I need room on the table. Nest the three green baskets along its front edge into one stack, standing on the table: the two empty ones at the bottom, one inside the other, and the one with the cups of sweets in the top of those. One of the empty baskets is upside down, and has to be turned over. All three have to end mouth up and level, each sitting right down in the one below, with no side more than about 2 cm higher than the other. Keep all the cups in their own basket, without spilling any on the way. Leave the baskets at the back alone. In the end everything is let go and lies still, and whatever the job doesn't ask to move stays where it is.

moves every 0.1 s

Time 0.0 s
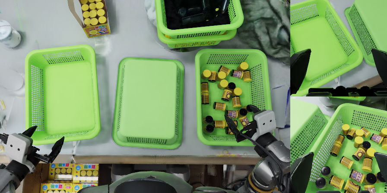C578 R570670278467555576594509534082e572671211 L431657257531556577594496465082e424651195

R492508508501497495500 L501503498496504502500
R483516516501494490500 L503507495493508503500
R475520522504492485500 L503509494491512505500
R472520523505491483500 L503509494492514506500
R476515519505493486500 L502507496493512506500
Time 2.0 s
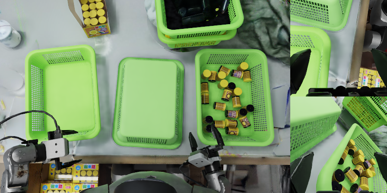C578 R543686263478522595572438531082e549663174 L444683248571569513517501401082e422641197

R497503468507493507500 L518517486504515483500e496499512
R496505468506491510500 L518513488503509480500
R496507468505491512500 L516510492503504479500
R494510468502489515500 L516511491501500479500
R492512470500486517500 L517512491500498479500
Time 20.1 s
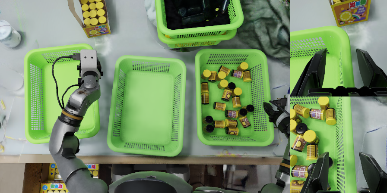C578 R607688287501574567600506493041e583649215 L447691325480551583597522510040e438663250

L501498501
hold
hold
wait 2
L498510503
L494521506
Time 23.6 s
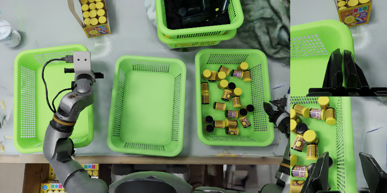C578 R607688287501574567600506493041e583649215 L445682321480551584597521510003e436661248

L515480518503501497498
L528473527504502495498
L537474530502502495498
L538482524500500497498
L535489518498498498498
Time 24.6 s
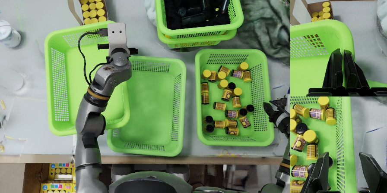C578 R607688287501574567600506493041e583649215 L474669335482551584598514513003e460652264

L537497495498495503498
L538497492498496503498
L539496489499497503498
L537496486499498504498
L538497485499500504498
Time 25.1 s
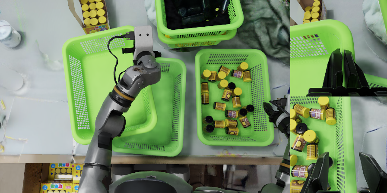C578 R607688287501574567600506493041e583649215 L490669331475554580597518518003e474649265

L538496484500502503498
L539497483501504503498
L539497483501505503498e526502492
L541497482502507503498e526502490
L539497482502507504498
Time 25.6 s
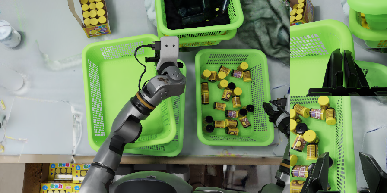C578 R607688287501574567600506493041e583649215 L509670322477554581597522512003e486650261

L535497483503507504498
L538502482503509503498
L537504482504510503498
L537506481503510503498
L531516484503510503498
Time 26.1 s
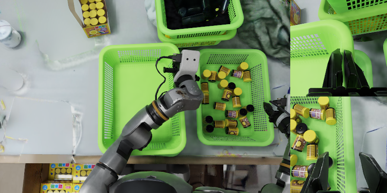C578 R607688287501574567600506493041e583649215 L523673315486553584597524501003e492652257

L525527487503509502498
L520530490504508502498
L519529491503507500498
L517533493501507499498
L513530495501506499497
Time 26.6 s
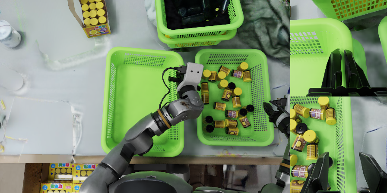C578 R607688287501574567600506493041e583649215 L526686312488550586596528497005e494659254

L511526496501505499497
L510518496501504499496
L510513496500504499496
L510508496500503498496
L509505495500503498496
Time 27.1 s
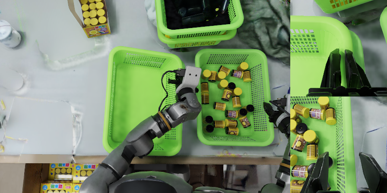C578 R607688287501574567600506493041e583649215 L526692313489550586596528496006e494661253

L509504495500503499516
L509503495500504499516
L509499495500503500532
L510496495501504500522
L507485496501503500511
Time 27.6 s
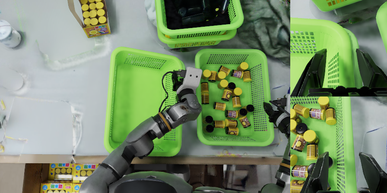C578 R607688287501574567600506493041e583649215 L528693312491550586596526495039e494661252

L506474496501503499500
L499465506503505498500
L492460516506508497500e484499511
L484473522508510496500e475508511
L480486523510510495500
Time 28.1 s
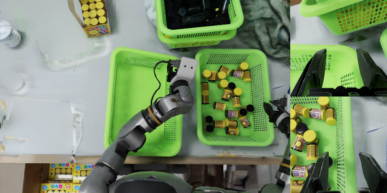C578 R607688287501574567600506493041e583649215 L521681319498544590597523491040e486662256

L479495522511509495500
L480499513513510492500
L478501505515511489500
L488498499512509492500
L491495491510508491500
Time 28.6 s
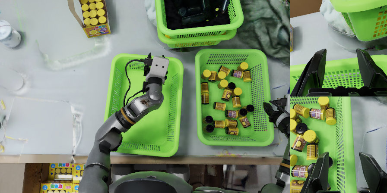C578 R607688287501574567600506493041e583649215 L507684325509529595598516485040e468672255

L487496484509509489500
L485498486507506491500
L487491485504507491500
L484491482500507490500
L479495481497506491500
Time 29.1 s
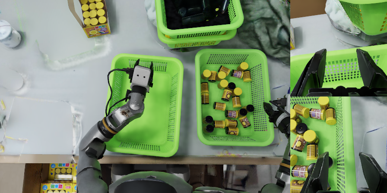C578 R607688287501574567600506493041e583649215 L496685319518523596598506480040e455677248

L482494479494507491500
L478494478491506492500e477502483
L473495476489505493500e476501482
L473497475488503493500
L473499477488501493500
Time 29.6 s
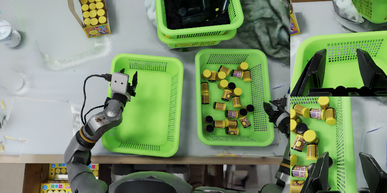C578 R607688287501574567600506493041e583649215 L484684311524533591597496476040e444678241

L478502478488500493500
L486501485491501495500
L488501489491499496500
L487503492490498496500
L487505492489497496500
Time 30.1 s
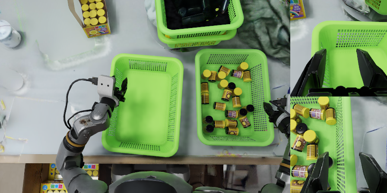C578 R607688287501574567600506493041e583649215 L475684304524545586597487480040e438676238

L489506493490497496500
L494504495493499497500
L495503497493498498500
L494503499493498498500
L494503499492497497500
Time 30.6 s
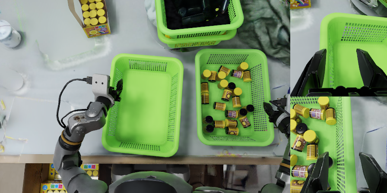C578 R607688287501574567600506493041e583649215 L472685303522553582597483485040e437674238

L494503499492497497500
L494503499492497498500e505501506
L495503499493498498500e506502506
L497502499495499498500
hold
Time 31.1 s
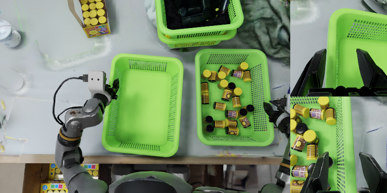C578 R607688287501574567600506493041e583649215 L469686303518560578598481492040e438674240

L502500499
L503500499
L503500499
L502500499
hold
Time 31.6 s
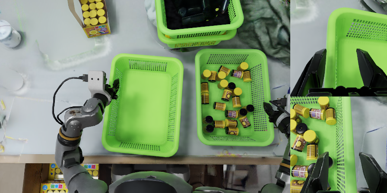C578 R607688287501574567600506493041e583649216 L469686303519561577598480492040e438674240

hold
R500511503 L495505501500501500500
R500522506 L489509503501502500500
R501529509 L492520506
R502532508 L498528508
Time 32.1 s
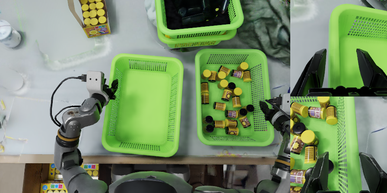C578 R606695289499574568599508493041e582653218 L468690304522560577597478489040e438675239

R502528506 L503528508
R502524504 L502525507
R502516502499499498480 L500516504500499501481
R500510501499499499480 L499511502500499501481
R499505500500499499468 L499505500500500501468
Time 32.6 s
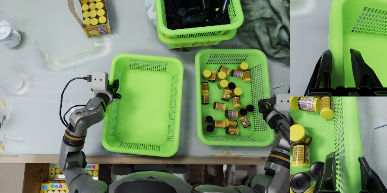C578 R607702290501574567600506492017e580657221 L469698306521560577597478490016e440677237

R498502501500499500477 L499502500500500501477
R498500502500499500491 L499500500500500501491
R501500501500500499492 L499500500500500501495
R499494495500500501492 L499500500500500501495
R498488490500500504492 L499500500500500501495
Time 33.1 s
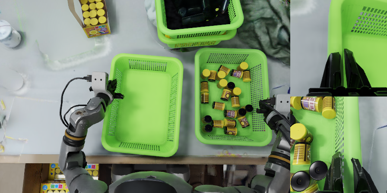C578 R606701289498574567599509494009e581656220 L469698306521560577597478490006e440677237

R496477486499499509492
R496468487500499512494
R494461489500498514500
R491459494502497515500
R489466502504497513500
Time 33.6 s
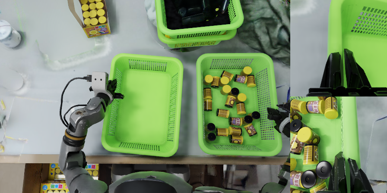C578 R606690283486575564597523493003e583648216 L469698306521560577597478490006e440677237

R491469505505497507500
R494473504503498503498
R493470504504497503498
R492472505504497503498
R493480504503498503498
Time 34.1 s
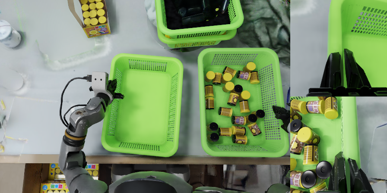C578 R605681283484575565596526494003e583643216 L469698306521560577597478490006e440677237

R494483505503498502498
R494484505503498502498
R495483505503498502498
R494484505504498502498
R495485505504498503498
